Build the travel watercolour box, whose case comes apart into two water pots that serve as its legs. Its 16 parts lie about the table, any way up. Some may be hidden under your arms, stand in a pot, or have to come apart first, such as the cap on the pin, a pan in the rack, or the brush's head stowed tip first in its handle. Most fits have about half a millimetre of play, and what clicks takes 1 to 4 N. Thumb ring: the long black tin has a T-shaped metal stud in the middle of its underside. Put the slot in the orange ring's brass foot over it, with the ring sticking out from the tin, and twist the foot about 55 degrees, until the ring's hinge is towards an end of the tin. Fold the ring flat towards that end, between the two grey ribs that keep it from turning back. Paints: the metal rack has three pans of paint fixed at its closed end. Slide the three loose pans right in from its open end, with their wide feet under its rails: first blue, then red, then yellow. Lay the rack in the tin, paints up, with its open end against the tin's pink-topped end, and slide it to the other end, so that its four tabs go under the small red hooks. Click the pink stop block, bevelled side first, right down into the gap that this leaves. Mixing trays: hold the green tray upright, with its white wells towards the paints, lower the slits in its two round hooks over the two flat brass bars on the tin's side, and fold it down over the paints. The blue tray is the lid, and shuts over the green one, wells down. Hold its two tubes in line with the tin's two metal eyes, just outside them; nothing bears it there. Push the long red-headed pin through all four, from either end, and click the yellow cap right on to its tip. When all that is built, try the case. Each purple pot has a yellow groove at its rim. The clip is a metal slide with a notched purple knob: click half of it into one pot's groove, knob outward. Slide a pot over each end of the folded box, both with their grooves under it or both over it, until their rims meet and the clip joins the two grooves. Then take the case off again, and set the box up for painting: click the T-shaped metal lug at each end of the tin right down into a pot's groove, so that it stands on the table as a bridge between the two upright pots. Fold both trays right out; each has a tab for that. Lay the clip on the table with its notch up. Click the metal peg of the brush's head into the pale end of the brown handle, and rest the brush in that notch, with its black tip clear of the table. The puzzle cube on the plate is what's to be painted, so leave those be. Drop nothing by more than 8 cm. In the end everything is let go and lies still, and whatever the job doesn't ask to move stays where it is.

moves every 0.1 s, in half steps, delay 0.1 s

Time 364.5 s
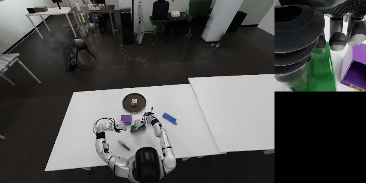C550 R498748350489599508596509527025e537700322 L465737339501600499595499531033e438705298

hold
hold
hold
R504504494504500500500
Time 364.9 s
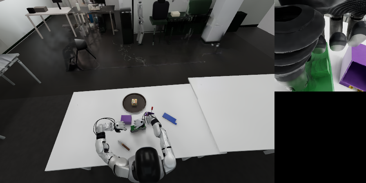C550 R498748350489599508596509527025e537699322 L465737339501600499595499531033e438705298

R505506491512500501500
R496506478517498507500
R482502473522496513500
R485500474529498513500
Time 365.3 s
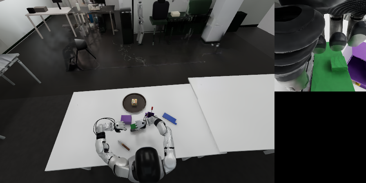C550 R501750350490598516596506526025e546694323 L465737339501600499595499531033e438705298

R484500472532496511500
R487500473538496513500
R488500472538494514500
R490502471538496514500
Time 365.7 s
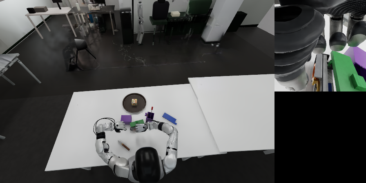C550 R501751346485593534596506527025e556692322 L465737339501600499595499531033e438705298

R490502471540496514500
R491506473540496514500
R492506475538494513500
R491500482528496511500
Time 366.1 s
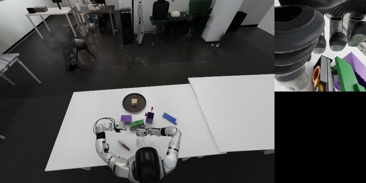C550 R502753342480581554596505529025e561696320 L465737339501600499595499531033e438705298

R492500484523496511500
R494502483522498509500
R495504485522498509500
R493502486522496509500
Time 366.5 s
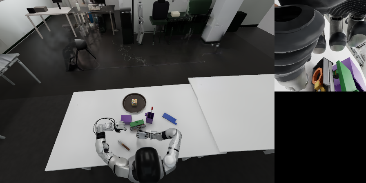C550 R502755340477572566595504529025e563700319 L465737339501600499595499531033e438705298

R492504484522496509500
R493500486514496506500
R493496490507498505500
R495494494
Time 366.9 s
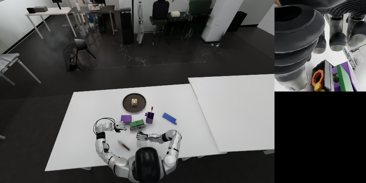C550 R502756339475563573595503531025e563704319 L465737339501600499595499531033e438705298

R494494492
R494496492
R493496490
R495496494
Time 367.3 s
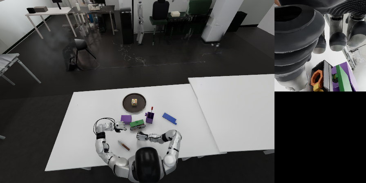C550 R502756339474563573595503531025e563704319 L465737339501600499595499531033e438705298

R494496496
R497498499
hold
hold
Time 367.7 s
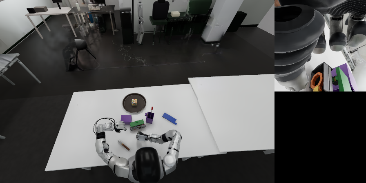C550 R501755338473563573595504531025e564704318 L465737339501600499595499531033e438705298

hold
R501482497
R502466495503502501500
R499454494500500500500
R496452493497500499500
R494444514486500494500
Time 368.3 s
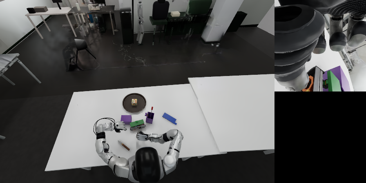C550 R502749338473562574595505531025e565699318 L465737339501600499595499531033e438705298

R491438536475502490500
R488452557467504487500
R490472570464508486500
R493480571468510489500
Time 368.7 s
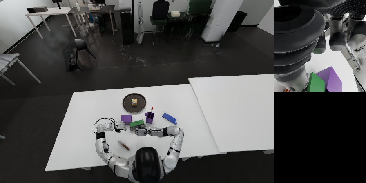C550 R499740344477572566595502532025e563688319 L465737339501600499595499531033e438705298

R492488569474508493500
R493496562480506496500
R494498555485506496500
R495496549490508498500
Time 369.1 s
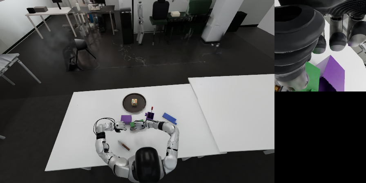C550 R497740354482582555595500530025e554687321 L465737339501600499595499531033e438705298

R499498538493506499500
R501500533496506500500
R502502526496506500500
R501504524
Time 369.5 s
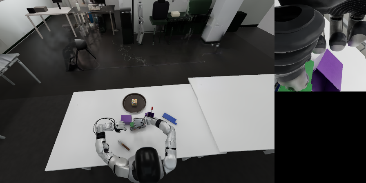C550 R496741359484585551596500529025e549689322 L465737339501600499595499531033e438705298

R502504521
R502504521
R502504521
R503500519
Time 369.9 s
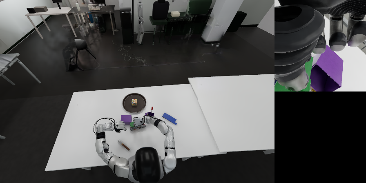C550 R495743361485585550596500529025e546691323 L465737339501600499595499531033e438705298

R504496513
R504494509
R504494507
R504494507
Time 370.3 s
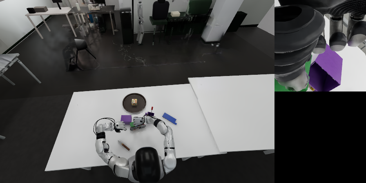C550 R495743362485585550596501528025e545692323 L465737339501600499595499531033e438705298

R504494509
R504494507
R501494506
R499496503
R499496503
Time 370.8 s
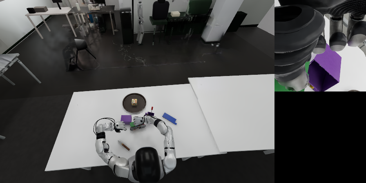C550 R496743363485585550596501527025e546692323 L465737339501600499595499531033e438705298

hold
hold
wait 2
R498506501497498499509
R497512504497498499509
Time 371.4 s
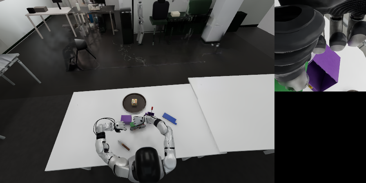C550 R496743363485585550596501527027e545692323 L465737339501600499595499531033e438705298

R499518507497500499505
R503524505
R504518503
R504516504
